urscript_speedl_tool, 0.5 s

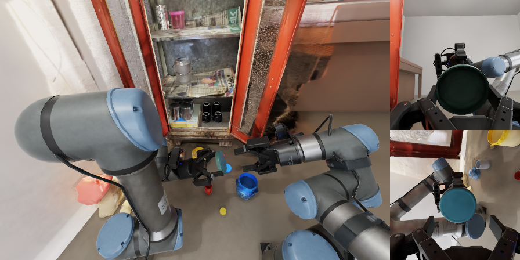R 122 401 305, -90 41 13, 40 91 -6, 87. L 71 422 318, 91 -40 -12, -12 3 -99, 79. Camera 744, -4 65 76, 100 6 0

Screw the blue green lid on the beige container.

speedl(in_tool([0.000, 0.000, 0.000, 0.00, 0.00, 0.00]), a=5) # right
rq_move(1) # right
speedl(in_tool([0.001, -0.001, 0.002, 0.00, 0.01, 0.00]), a=5) # left
rq_move(142) # left
